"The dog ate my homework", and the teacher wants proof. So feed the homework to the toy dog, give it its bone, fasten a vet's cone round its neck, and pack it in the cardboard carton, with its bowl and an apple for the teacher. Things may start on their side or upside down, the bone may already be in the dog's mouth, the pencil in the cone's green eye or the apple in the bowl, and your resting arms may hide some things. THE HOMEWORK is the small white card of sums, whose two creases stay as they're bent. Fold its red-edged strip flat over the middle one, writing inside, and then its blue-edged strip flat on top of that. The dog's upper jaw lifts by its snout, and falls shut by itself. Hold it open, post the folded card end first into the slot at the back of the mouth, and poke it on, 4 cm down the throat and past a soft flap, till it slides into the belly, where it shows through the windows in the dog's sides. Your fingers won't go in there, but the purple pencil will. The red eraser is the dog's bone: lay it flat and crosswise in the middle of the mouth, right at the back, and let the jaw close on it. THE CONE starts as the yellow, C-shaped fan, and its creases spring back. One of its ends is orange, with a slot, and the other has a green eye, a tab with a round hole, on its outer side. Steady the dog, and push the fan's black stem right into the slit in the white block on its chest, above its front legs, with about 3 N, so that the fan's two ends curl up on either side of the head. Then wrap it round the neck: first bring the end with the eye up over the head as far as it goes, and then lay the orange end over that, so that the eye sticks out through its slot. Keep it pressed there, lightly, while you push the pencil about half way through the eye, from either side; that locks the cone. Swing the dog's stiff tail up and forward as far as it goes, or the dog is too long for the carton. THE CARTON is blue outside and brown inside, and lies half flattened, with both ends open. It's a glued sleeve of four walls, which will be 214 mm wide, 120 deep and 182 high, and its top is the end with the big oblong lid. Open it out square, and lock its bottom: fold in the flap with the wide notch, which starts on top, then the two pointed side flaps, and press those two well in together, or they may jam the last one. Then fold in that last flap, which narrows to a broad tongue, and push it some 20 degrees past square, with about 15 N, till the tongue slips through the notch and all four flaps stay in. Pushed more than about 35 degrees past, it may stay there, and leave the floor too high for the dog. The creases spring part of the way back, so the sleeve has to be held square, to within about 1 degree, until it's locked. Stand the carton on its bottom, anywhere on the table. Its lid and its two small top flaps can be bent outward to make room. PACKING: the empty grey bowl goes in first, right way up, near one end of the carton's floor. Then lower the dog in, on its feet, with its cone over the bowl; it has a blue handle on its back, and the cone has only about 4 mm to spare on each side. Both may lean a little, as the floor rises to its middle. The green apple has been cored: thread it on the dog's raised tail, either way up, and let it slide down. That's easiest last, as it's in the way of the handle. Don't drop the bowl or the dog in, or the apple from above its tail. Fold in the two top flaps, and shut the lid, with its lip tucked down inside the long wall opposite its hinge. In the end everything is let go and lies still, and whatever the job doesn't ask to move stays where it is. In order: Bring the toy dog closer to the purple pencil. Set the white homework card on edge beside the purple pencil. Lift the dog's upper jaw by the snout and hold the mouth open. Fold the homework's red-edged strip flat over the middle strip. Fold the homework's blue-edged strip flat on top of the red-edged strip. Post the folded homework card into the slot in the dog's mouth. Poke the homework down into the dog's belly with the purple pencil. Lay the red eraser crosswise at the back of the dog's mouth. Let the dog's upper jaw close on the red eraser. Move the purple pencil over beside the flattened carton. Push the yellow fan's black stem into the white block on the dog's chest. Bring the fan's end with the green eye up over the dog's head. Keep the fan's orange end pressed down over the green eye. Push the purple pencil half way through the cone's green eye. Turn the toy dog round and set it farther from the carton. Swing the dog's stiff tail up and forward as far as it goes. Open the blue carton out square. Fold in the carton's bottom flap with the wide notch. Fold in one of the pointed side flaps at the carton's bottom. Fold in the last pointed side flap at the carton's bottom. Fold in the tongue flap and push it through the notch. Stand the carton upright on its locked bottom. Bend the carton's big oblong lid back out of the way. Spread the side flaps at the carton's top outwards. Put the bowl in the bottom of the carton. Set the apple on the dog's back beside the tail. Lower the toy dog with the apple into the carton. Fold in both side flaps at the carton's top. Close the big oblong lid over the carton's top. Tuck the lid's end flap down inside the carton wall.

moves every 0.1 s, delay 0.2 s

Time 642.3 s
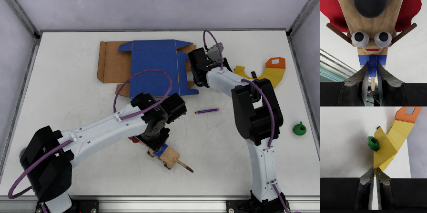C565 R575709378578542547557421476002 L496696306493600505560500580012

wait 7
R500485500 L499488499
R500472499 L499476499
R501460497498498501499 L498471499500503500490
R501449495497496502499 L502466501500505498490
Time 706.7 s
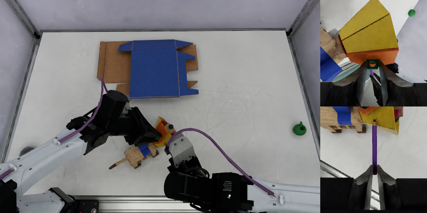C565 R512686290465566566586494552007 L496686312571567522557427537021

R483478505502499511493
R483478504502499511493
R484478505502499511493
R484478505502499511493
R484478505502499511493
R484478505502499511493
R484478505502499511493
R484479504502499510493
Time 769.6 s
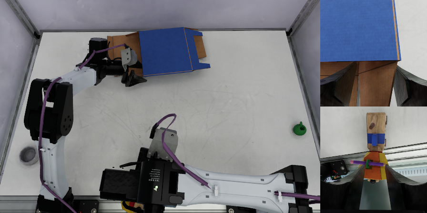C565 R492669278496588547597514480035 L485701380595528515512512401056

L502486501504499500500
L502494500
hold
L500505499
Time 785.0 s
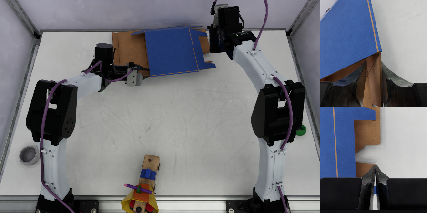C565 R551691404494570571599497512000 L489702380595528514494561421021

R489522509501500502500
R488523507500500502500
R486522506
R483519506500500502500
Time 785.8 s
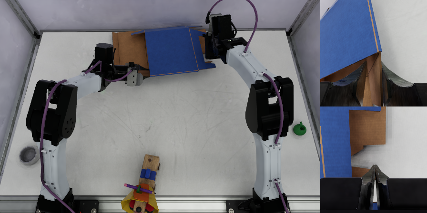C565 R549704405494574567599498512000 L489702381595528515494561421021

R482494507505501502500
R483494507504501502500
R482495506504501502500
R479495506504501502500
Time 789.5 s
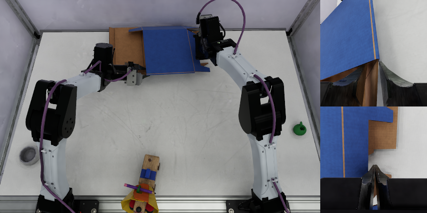C565 R540704406492572569599500512000 L489702381595528516495562422021

R522491499 L500501498
R521491499500501497500 L501501498
R520491499501501497500 L501501498
R520491499501501497500 L500501498
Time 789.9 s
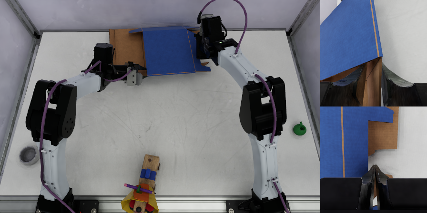C565 R540704406490572569599501513000 L489702381595528516495562422021

R520491499501502497500 L500501498
R520491498500502497500 L501501498
R520491498500502497500 L501501498
R520491498500502496500 L500500498
R520491498500502496500 L500501498
R520491498500502496500 L500501498
R520491498500502496500 L501501498
R520491498500502496500 L501501498
R518492498500501497500 L500500498
R515492497 L500501498
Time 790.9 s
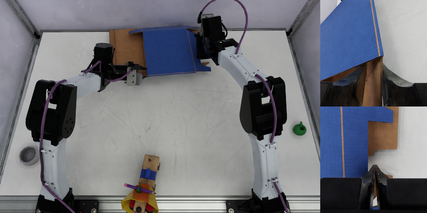C565 R540704406490572569599502513000 L489702381595528516495562422021

R511492497 L500501498
R505493497 L501500498
R503494497 L500500498
R502494497 L500501498
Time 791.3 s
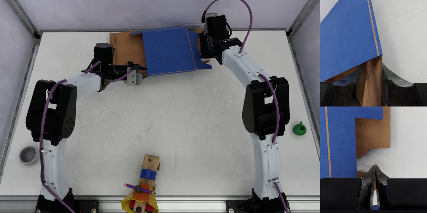C565 R544704407492572569599500512000 L489702381595528516495562422021

R502494497 L500501498
R502494497 L501501498
R502494497 L501500498
R502494497 L500501498
R502495498 L500501498
R502496498 L500501498
R502497498 L500501498
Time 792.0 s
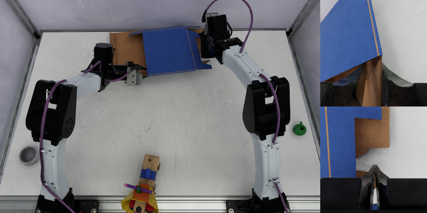C565 R545703407492572569599500512000 L489702381595528516495562422021

R501497498 L500501498
R502497498 L501501498499500500479
R501497498 L500501498499500500479
R501497498 L500501498499500500488
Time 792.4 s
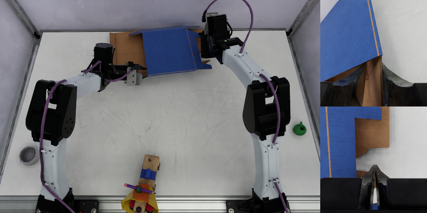C565 R545703407492572569599500512000 L489702381595528516495562422017

R501497498 L500503497
R502497498 L500503497
R501497498 L500503497
R501497498 L500503497
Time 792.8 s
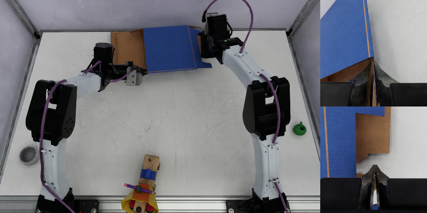C565 R545703406492572569599500512000 L489701382595528516494564423004

R501497498 L500503497
R501497498 L500503497
R501497498 L500503497
R501497498 L500503497
R501497499 L500503497
L500503497
L500503497
L500503497
L500503497
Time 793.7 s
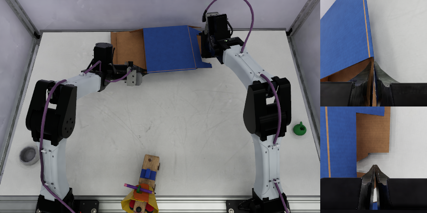C565 R545702406492572569599500512000 L489701382595528516494564423004

L500503497
L500503497
L500503497
L499503497
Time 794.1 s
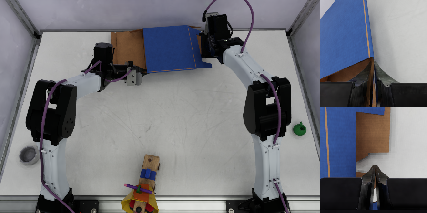C565 R545702406492572569599500512000 L489701382595528516495563423004

L499503497
L499502498
L499503498
L500503497
L499503498
L499503498
L499502498
L500502498
L499503497
L499502498
L499502498
R512494500 L500503498
R525488500 L499502498
R534482499 L499502498
R541477498 L499502498
R538475493 L499503497
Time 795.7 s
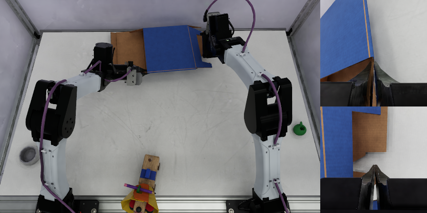C565 R548701406493572569599499512000 L489701382595528516495563422004

R530477488 L500503497
R521477480498497501500 L496497488496500500497
R513477474498496501500 L493491479494500499497
R509476469498496501500 L490488469491500498497
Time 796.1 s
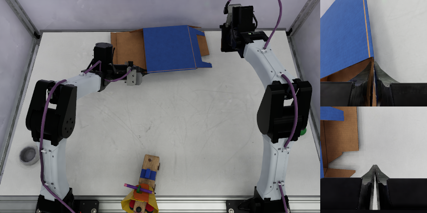C565 R563692406496570571600498508000 L489701382595528516495563422004

R509474466498496501500 L489484467490500498497
R505481474498496502500 L490485476492500498497
R505485476497497503500 L491486476492501498497
R504491476496497503500 L490487473491501497497
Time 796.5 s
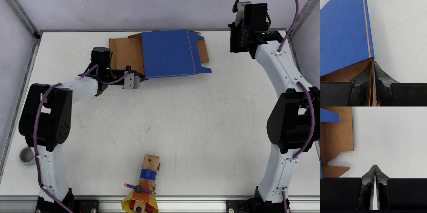C565 R567682397495570571600497509000 L487700373595529513495555417004

R498501474493496506500 L487488466488501497497
R494504474491495508500 L486487464487500497497
R487505473489494513500 L485487465487500497497
R482509469487493517500 L484489465487500497497
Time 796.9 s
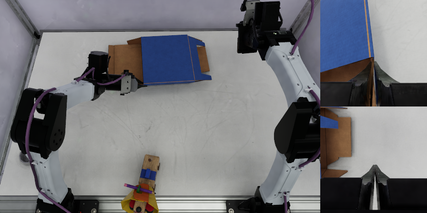C565 R570675391493571570599500510000 L486698363595529508495543410004

R477509464484493521500 L484493465487500497497
R474508460483493524500 L484495464486499497497
R472507457481493526500 L485496464485499497497
R470507455481493528500 L486496464485499498497
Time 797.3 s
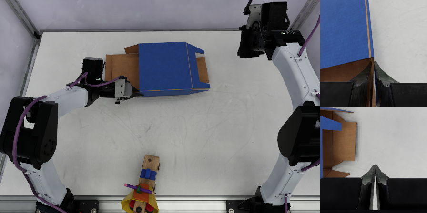C565 R568675384482576563598511515000 L483696353596528505495532405004

R470507454480493528500 L486496465485500498497
R469507453479493529500 L486498464485500498498
R468504454479492529500 L486500463485499498498
R468503453479492529500 L486503462484499499498
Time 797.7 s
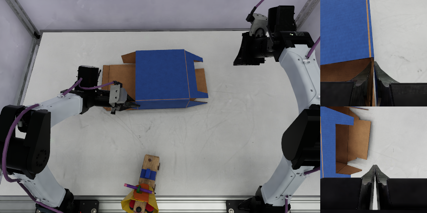C565 R563676373463578551593533517000 L480696342596527501496518402004

R468502452479492529500 L487503467486499499498
R469500452479493529500 L489502473488499499498
R470498453480493530500 L491502483493499499498
R470496455480493529500 L493501490496499499498
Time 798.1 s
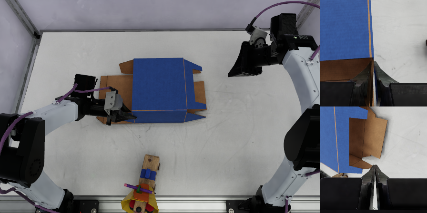C565 R557677362444575535583554515000 L478696332596526497496503400003

R476495465484495524500 L495499496
R478494468485495522500 L495499499
R480494471487496521500 L495499500
R481495471487496520500 L495499500
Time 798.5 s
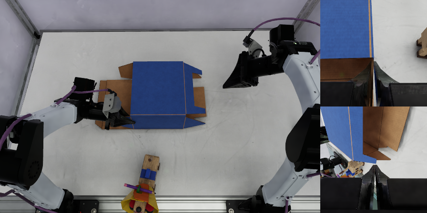C565 R552677352429567522570571509000 L477697329596526496496497400003

R485495477490496517500 L495499500
R486493480491496515500 L495499500
R488493482492497514500 L495499500
R488495482491497514500 L496499500
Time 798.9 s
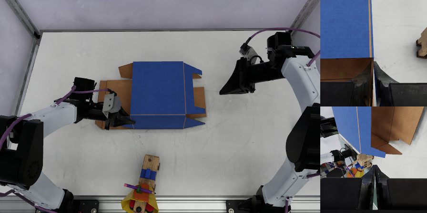C565 R548677347422560515561579505000 L477697328596526496496497400003

R488497482491497514500 L497498500
R490496485492498512500 L498498500
R490496485492498512500 L498498500
R490496485492498512500 L498498501
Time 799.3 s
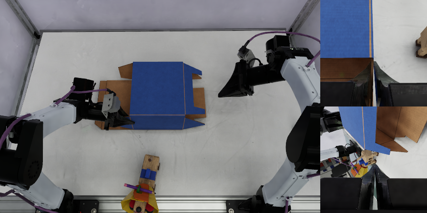C565 R547677343417555511556583503000 L476697328597526496497496400003

R490496486492498512500 L498498501
R491496488493499511500 L498498501
R493496491493499510500 L498498501
R493497492494500509500 L498498501
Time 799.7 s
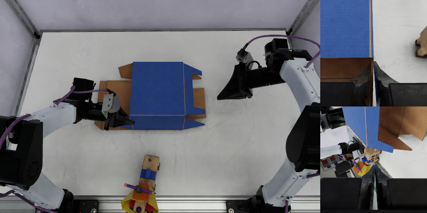C565 R546677342416553509553585502000 L476697328597526496497496400003

R494496493494500508500 L498499501
R494497494494500508500 L498499501
R494496495495500508500 L498499501
R494496495495500508500 L498498502
